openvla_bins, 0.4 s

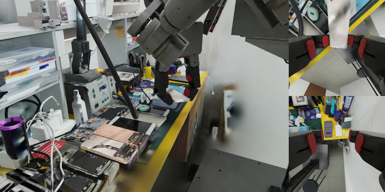R 338 -353 1250, -29 82 49, 45 -33 83, 106. L 122 16 895, 3 92 39, 93 -17 34, 48. Camera 438, 0 -92 -39

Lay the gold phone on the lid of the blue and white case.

128 128 128 128 128 128 255 124 117 153 132 186 152 90
